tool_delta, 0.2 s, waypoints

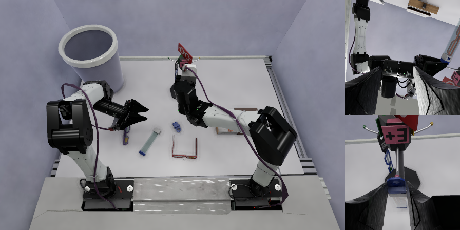R 51 650 533, 1 16 99, 100 3 -2, 28. L -117 677 380, 87 46 -17, 2 30 95, 50. Camera 851, 0 87 49, 100 0 0

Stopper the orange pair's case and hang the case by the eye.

R501502508500501498472 L500500499500502499501
